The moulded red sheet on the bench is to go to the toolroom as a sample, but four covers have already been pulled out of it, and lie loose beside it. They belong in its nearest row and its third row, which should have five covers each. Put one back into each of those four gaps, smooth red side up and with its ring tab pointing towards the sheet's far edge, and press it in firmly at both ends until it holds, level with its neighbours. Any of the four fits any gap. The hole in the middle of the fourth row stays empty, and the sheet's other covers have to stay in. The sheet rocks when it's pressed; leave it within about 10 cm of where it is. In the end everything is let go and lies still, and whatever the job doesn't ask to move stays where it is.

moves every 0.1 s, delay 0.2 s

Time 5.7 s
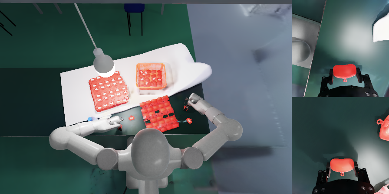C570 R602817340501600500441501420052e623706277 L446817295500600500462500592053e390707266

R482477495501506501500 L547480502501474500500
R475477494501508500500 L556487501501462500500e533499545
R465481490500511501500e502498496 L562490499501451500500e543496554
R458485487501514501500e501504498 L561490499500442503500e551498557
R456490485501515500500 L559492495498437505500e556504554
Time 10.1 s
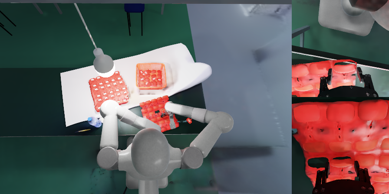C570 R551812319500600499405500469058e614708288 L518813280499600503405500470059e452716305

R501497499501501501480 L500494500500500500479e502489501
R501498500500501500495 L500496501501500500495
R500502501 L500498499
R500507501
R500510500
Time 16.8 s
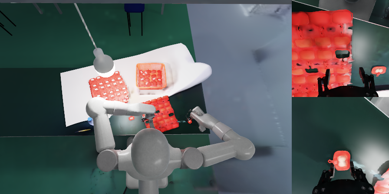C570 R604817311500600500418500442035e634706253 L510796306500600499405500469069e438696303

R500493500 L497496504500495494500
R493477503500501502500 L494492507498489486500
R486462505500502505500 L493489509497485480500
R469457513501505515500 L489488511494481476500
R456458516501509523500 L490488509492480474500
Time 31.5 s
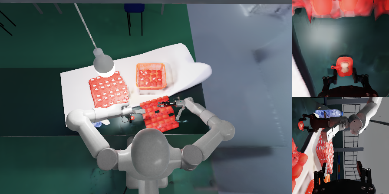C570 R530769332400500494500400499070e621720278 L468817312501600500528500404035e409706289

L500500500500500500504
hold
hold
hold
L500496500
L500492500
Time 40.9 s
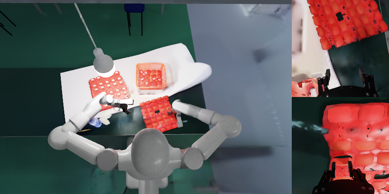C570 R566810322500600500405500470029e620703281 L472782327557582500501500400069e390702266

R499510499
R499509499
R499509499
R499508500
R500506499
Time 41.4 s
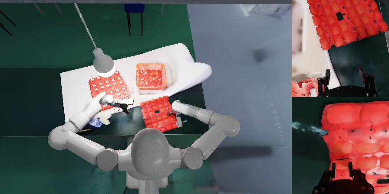C570 R566815322500600500404500471029e619704282 L472782327557582500501500400069e390702266

R500505499
R500504499
R500504499
R501504499
R501504499
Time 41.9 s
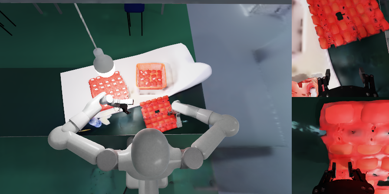C570 R566816323500600500405500470027e619705283 L472782327557582500501500400069e390702266

R500503499
R501503499
R501503499
R501503499
R501503499
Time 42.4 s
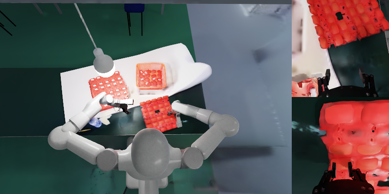C570 R566816323500600500405500470027e619705283 L472782327557582500501500400069e390702266

R501503499
R501503499
R501503499
R501500499
R501497499
R501480499500500500511
R502463499500500500510
R508452502501500500538
R514448504502500500533
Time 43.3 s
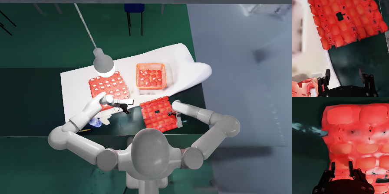C570 R566813322500600499405500470031e619704282 L472782327557582500501500400069e390702266

R515462505502501501524
R512477505502501501507
R506490502
R502495501
hold
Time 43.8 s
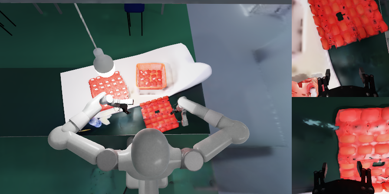C570 R572795322500600499404500470070e625697273 L472782327557582500501500400069e390702266

hold
hold
hold
hold
hold
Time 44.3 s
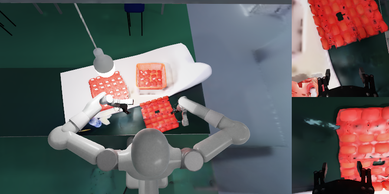C570 R572794322500600500404500471070e625696273 L472782327557582500501500400069e390702266

hold
hold
hold
hold
hold
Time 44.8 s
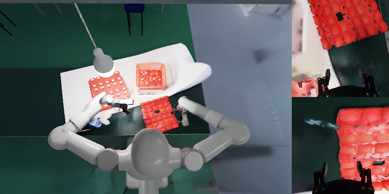C570 R572794322500600500404500471070e626696273 L472782327557582500501500400069e390702266

hold
hold
hold
hold
hold
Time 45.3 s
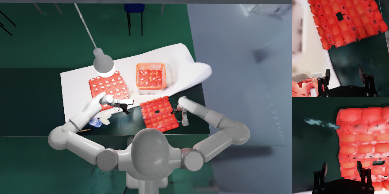C570 R572794322500600500404500471070e626696273 L472782327557582500501500400069e390702266

done
